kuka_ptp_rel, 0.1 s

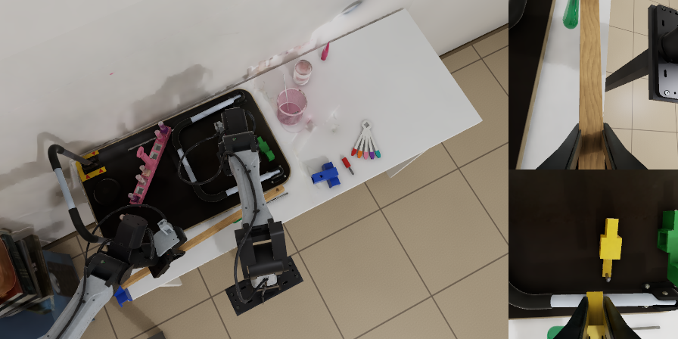R joints -15 97 77 -62 -3 -12, 328 -333 114, 15 0 -99, -6 -100 -1, 12. L joints -49 93 63 -34 31 23, 181 -88 114, -14 -62 -77, -96 -10 26, 16. Camera 15 -224 1249, 23 -12 -97, -45 -89 0

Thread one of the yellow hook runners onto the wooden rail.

R: PTP_REL {A1 -3.60, A2 -2.58, A3 -1.37, A4 0.60, A5 -2.64, A6 -3.73}
R: GRIP(0.0)
L: PTP_REL {A1 1.06, A2 0.68, A3 2.16, A4 -2.74, A5 1.95, A6 -0.35}
L: GRIP(0.0)
